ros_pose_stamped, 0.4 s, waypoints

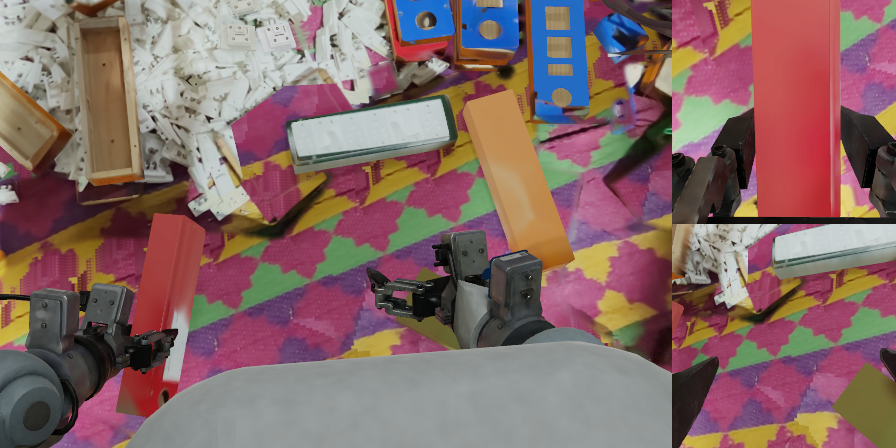R 265 -82 230, 53 35 -77, 16 -94 -31, 101. L 217 230 158, 28 -28 -92, -22 -95 22, 47. Camera 96 16 1201, 22 -2 -97, -9 -100 0
right_pose: {position: {x: 0.2649, y: -0.0819, z: 0.2299}, orientation: {x: -0.940, y: -0.030, z: -0.290, w: 0.176}}
right_gripper: {position: 0.1014}
left_pose: {position: {x: 0.2168, y: 0.2302, z: 0.1584}, orientation: {x: 0.975, y: -0.091, z: 0.158, w: 0.127}}
left_gripper: {position: 0.0471}

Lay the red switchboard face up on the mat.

right_pose: {position: {x: 0.2622, y: -0.0176, z: 0.2319}, orientation: {x: -0.950, y: 0.005, z: -0.200, w: 0.239}}
left_pose: {position: {x: 0.2188, y: 0.2145, z: 0.1680}, orientation: {x: 0.963, y: -0.069, z: 0.154, w: 0.212}}
left_gripper: {position: 0.0045}
